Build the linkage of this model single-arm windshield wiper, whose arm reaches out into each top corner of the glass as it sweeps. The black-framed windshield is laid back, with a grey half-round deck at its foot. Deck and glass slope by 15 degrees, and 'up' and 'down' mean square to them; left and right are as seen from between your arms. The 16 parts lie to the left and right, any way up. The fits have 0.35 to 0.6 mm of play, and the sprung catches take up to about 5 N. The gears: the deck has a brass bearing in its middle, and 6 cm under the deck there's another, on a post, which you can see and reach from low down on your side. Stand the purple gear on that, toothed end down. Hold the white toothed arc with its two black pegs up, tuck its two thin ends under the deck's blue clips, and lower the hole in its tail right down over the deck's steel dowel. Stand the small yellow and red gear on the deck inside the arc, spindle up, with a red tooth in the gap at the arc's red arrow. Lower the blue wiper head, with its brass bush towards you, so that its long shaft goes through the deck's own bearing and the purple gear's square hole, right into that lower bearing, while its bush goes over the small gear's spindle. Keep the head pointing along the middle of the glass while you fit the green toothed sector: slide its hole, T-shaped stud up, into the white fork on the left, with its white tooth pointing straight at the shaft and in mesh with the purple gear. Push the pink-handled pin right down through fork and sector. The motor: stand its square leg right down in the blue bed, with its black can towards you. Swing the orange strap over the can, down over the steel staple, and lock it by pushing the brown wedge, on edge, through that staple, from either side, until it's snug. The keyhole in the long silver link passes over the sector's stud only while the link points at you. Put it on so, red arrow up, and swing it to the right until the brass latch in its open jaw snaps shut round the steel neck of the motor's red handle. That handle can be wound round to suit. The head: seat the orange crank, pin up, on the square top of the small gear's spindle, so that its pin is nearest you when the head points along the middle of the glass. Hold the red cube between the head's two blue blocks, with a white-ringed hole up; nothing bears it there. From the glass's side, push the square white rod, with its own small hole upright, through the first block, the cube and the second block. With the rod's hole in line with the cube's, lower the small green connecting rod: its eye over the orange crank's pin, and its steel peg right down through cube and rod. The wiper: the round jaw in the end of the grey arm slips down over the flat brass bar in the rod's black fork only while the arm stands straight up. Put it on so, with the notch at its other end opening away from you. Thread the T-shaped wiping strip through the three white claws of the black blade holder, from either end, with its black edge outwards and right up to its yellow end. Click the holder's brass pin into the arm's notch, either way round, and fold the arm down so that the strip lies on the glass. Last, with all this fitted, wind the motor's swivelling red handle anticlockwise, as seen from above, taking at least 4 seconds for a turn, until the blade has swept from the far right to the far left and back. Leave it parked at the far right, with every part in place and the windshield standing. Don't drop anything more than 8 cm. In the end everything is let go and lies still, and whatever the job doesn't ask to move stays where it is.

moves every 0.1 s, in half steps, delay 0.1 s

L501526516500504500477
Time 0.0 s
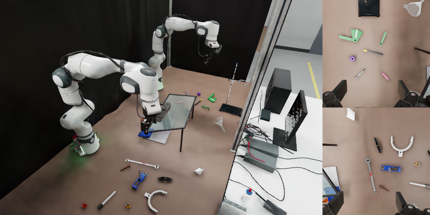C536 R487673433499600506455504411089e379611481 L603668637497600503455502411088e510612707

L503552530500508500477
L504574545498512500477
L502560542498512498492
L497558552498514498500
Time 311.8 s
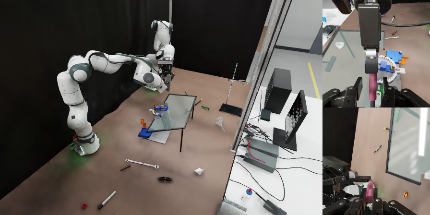C536 R508687580529558576491581442014e381612497 L509688583487565425405512527039e503611738

L504480522
L506462543
L510448563
L513440578
L510456563
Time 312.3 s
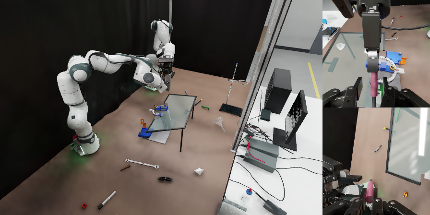C536 R508687580529558576491581442014e381612497 L510683586486564424405512528039e502612744

L504476545
L500498524506498499500
L497510510508498499500
L500514502508496499500
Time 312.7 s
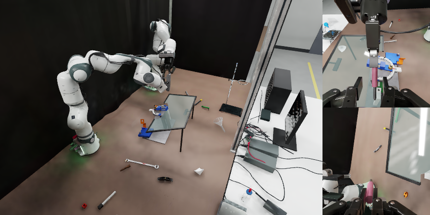C536 R508687580529558576491581442014e381612497 L510677593485562423405512529039e499615754

L502512500508496499500
L504510500506496499500
L506508499506496499500
L506506497
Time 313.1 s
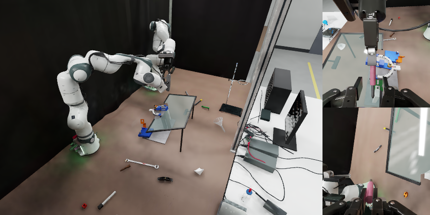C536 R508687580529558576491581442014e381612497 L510678594486564425405512528039e498615754

L505506494
L503504492
L501502492
L501500492
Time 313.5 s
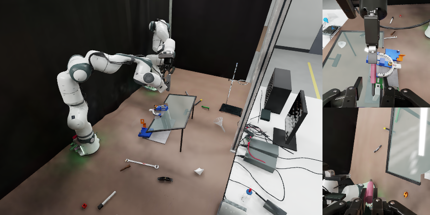C536 R508687580529558576491581442014e381612497 L510679594487565425405512528039e496615754

L501496492
L501494494
L501494494
L500496496
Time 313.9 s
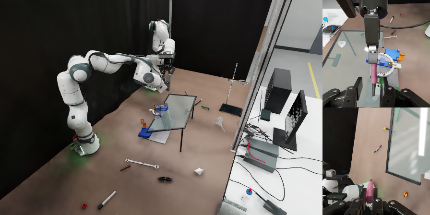C536 R508687580529558576491581442014e381612497 L510679593487566426405512528039e496615753

hold
hold
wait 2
R496512500488488495490 L523510508508488505500
R492522499477478490490 L547522514515476509500
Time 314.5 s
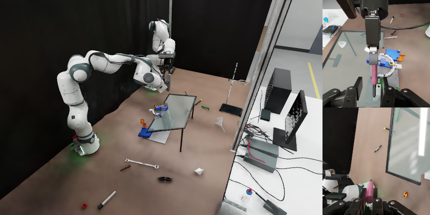C536 R508687580529558576492581442014e381612497 L511679593487566426404512527039e496615753

R488530499467468487490 L570530523523464512500
R490532501463462485490 L582536528527460513500
R493532505463460485490 L581536532529458515500
R499532508463460485490 L577536533529458515500
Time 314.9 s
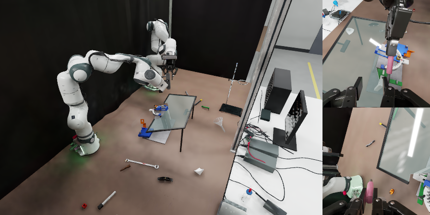C536 R505690578523568570505570429014e382612498 L520683596495572431401503511039e489614751

R503536510463460485490 L573534537529458515500
R505538512463458485490 L569532540527458515500
R507540513463458485490 L564532544527458515500
R507538513461456484490 L562532548527458515500
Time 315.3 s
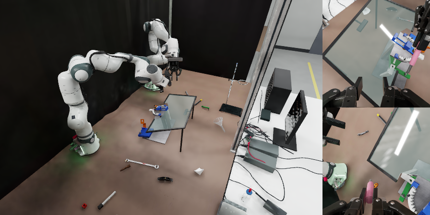C536 R502694577517579559524555420014e383612498 L530688602503581442401496488039e482612746

R507536511461456484490 L558532551529458517500
R507534511461456484490 L555532555529458517500
R509534511463456485490 L553532559529460517500
R509532509463456485490 L551532561527460515500
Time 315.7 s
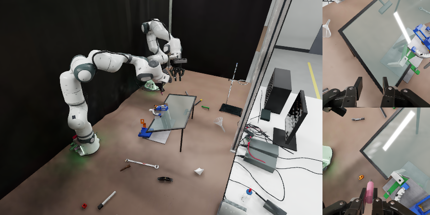C536 R501699577514588545544535417014e386613500 L539694610508589456407491465039e477612742

R509532509461456484490 L546532565527460515500
R509532507461458486490 L544534568527458515500
R509530509461458486490 L540534572529458517500
R511530509461456486490 L539534574529458517500
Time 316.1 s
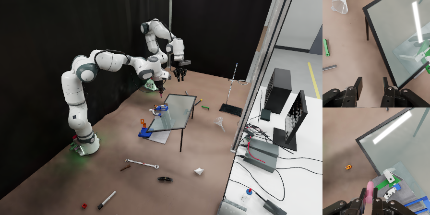C536 R500702577514595530561515422014e388614501 L546699620509595470418490444039e475611738

R511528509461456486490 L537532576529460517500
R513528507461456486490 L535534578529460517500
R513528507461458486490 L533534579529460517500
R513528507459458486490 L531534581527460517500
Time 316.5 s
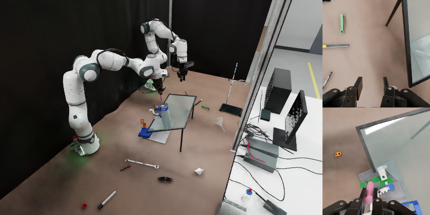C536 R499706576517598514576496435014e389615503 L552705631506599486433493426039e475610733

R515528507459458486490 L531534583527460517500
R515526507461460486490 L527532581527462517500
R515522507471468491490 L519524560521472512500
R520532506473470491490 L511512535513484507500
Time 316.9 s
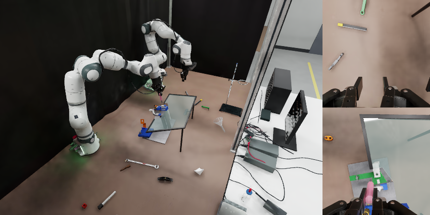C536 R499709576523597499585479452014e390616506 L557710644500600499450499413039e477609729

R524540502475472492490 L503502514506494505500
R522538502478478494490 L495496508
R522540506486484497490 L493494505
R521538508492488499490 L493494507
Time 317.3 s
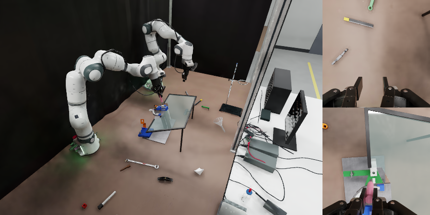C536 R500713575527596492588472463014e392617507 L558712646498600503455501411039e479609727

R524534506494490497490 L493494507
R524532506496492498490 L495496506
R524530504496492498490 L498496504
R524530502496494498490 L498498504
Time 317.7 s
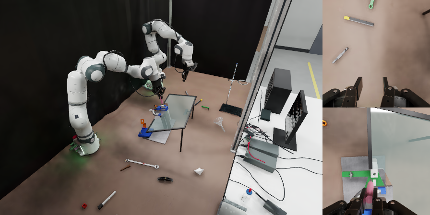C536 R501716576527596491589472465014e394618508 L558712646497600503455502411039e479609727

R522530502496494498490
R522530502496494498490
R520524504496494498490
R518518504496494498490
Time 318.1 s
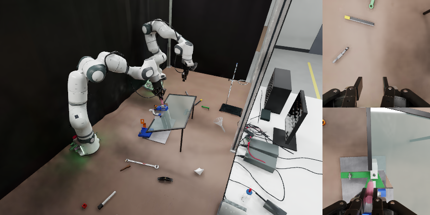C536 R502719575527596491589472465014e395618509 L558712647497600504455502411039e479609727

R518514504496494498490
R518510504496494496490
R518510504496494496490
R516510503496494498490
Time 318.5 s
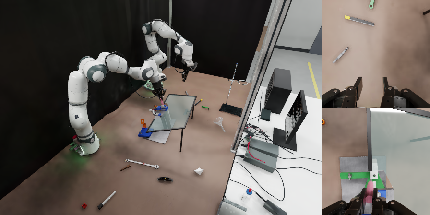C536 R502720575527596491590471466014e396619509 L558712647497600504455502411039e479609727

R514512503
R512508505
R510504505
R508498505
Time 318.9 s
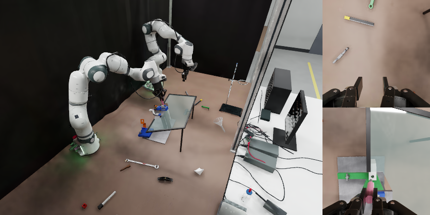C536 R503721575528595490590470468014e397619509 L558711647497600504455502411039e479609727

R504496502
R500496502
R496498500
R496500500
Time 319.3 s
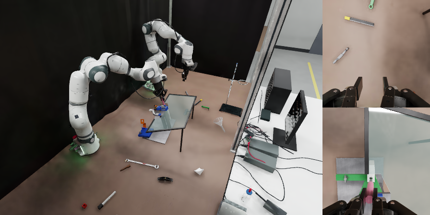C536 R504721576528595490590470468014e398620510 L558711647497600504454502411039e479609727

R496500498
R496500498
R496500498
R496500498
R496500498
hold
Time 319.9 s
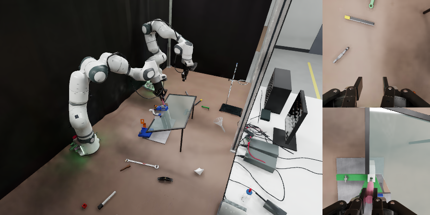C536 R504721576528595490590470469014e398620510 L557711647497600504454502411039e478609727

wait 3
R500504498
R502510498
R502510498
R504516498
R506520499500502498490
R506518501
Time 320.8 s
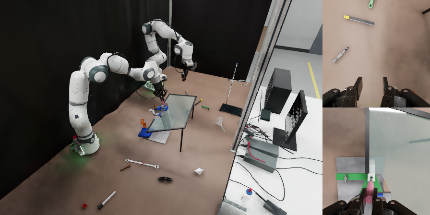C536 R504722575528596489590470469014e398620510 L557711647497600503455502411039e478609727

R506516503
R506510505
R506508505
R506506505
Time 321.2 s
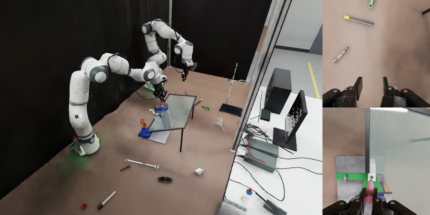C536 R504723575527596489590471469014e398620510 L557711647497600503455501411039e478609727

R506506505
R506506505
R502506502
hold
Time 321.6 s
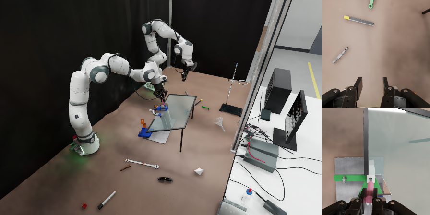C536 R505724576528595489590470468014e399621510 L557711647497600503455501411039e478609727

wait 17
R500500498
R500504498
R502508498
R502510498
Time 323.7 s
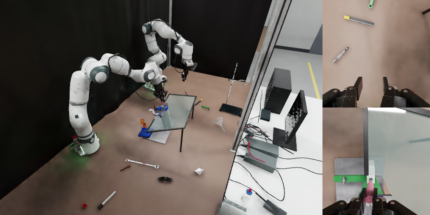C536 R505724575529595489590469468014e399621510 L557711647497600503455501411039e478609727

R504510500
R504512500
R506512501
R506516501
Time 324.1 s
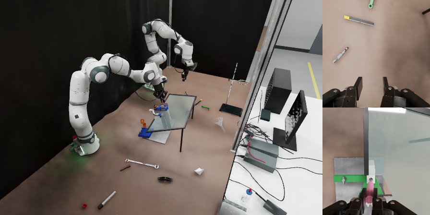C536 R505725575529595490590469468014e399621510 L557711647497600503455501411039e478609727

R506518501
R508520501
R508520499
R508522499
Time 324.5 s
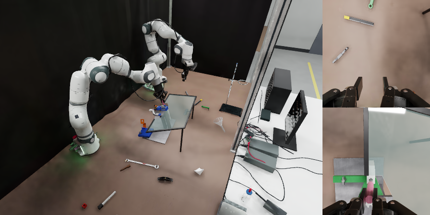C536 R505726575529595490589469468014e399621510 L557711647497600503455501411039e478609727

R508522499
R508522499
R508520501
R508518501
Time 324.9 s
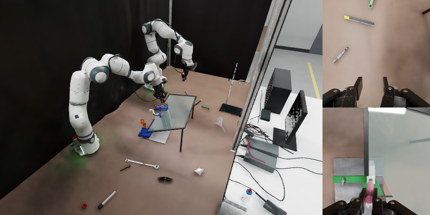C536 R505726575530595490589469468014e399621510 L557711647497600503455501411039e478609727

R508516501
R508510503
R506504505
R506498505
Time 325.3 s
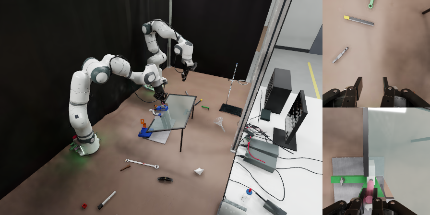C536 R506729574529595489590469468014e400622511 L557711647497600503455501411039e478609727

R503494506
R501492506
R501492506
R502492504
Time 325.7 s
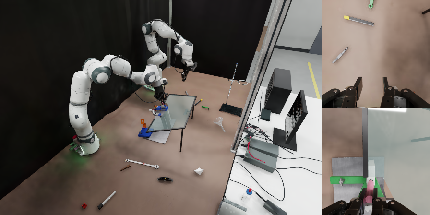C536 R506729574528595489590470468014e401622511 L557711647497600503455501411039e478609727

R502492504
R502494504
R502496504
R502496504
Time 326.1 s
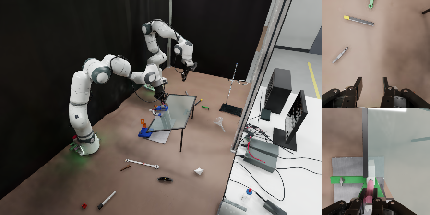C536 R506729575528595489590470468015e401622511 L557711647497600503455501411039e478609727

R502496502
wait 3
R502504500
R504508500
R504514500
R506518499
R506522499500500500490
R508528499
R508532497498500502490
R508534497
R506528497
R504524496
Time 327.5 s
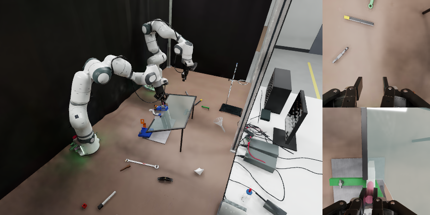C536 R507731575528595489590470467015e402623512 L557711647497600503455501411039e478609727

R502518496
R502516496
R503516494
R503514494
R502514496
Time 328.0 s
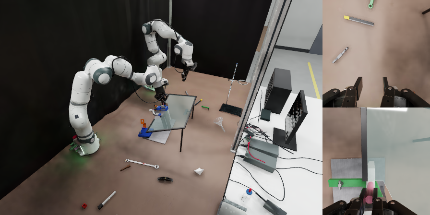C536 R507732575528595489590470468015e403623512 L557711647497600503455501411039e478609727

R500512496
R500512496
R500506498498500500514
R500500498498500500509
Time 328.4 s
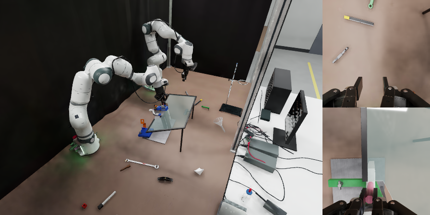C536 R507732575528595489590470468015e403624512 L557711647497600503455501411039e478609727

R496486500498500500509
R490474503
R480452504
R470432503
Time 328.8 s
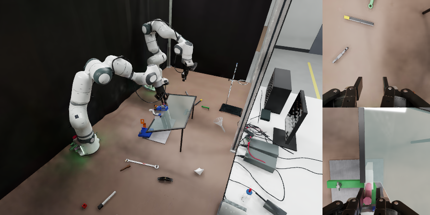C536 R508730576529595489589469468023e403623512 L557711647497600503455501411039e478609727

R468440499
R469454493
R471474489
R471490487497502506500
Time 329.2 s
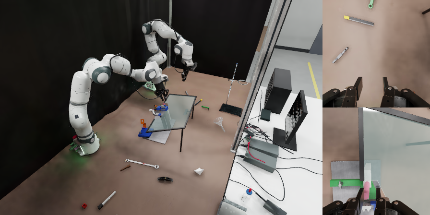C536 R508723578530595489589468468023e401622511 L557711647497600503455501411039e478609727

R471498489497500506500
R471498489497500506500
R473496491
R476496494
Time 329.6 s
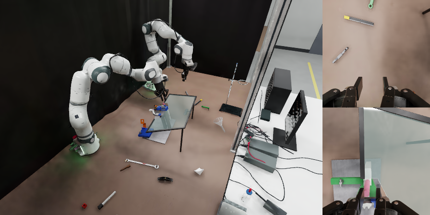C536 R507723577530595488589468468023e400622511 L557711647497600503455501411039e478609727

R482496494
R490498495
R496500498
hold
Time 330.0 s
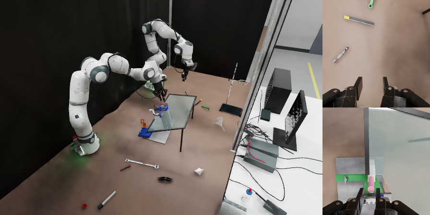C536 R504722576528595488589469467023e398621511 L557711647497600503455501411039e478609727

R504502500
R506502501
R506502501
R506502501
